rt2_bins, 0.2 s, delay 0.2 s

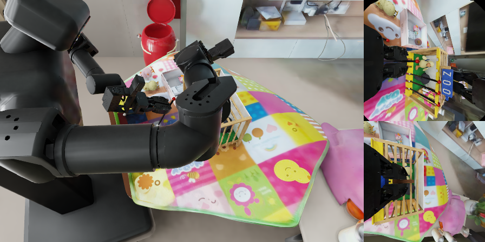R 521 22 253, 49 -1 -87, -3 -100 0, 12. L 338 108 143, 86 -1 -51, 0 -100 1, 8. Camera 189 -481 915, 19 53 -83, 94 -34 0

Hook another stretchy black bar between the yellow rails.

0 128 128 128 128 128 128 255 137 120 130 127 81 128 255
